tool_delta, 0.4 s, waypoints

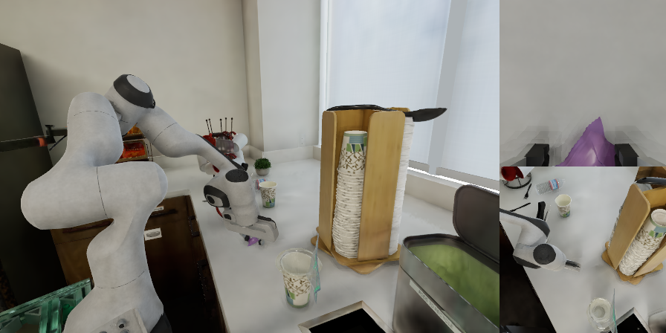R -15 502 785, 14 96 24, -86 0 50, 49. Camera 519, -2 27 96, 100 6 0

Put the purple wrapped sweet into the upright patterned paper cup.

R502494500501500504501
